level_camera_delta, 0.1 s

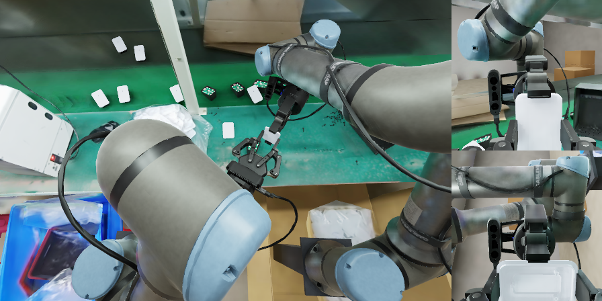R 111 542 258, -53 0 -85, 1 100 0, 70. L 108 542 253, 53 -1 85, 85 0 -53, 44. Camera 765, -2 93 37, 100 2 0

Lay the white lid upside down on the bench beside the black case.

R500500500500500500460 L500500500500500500520
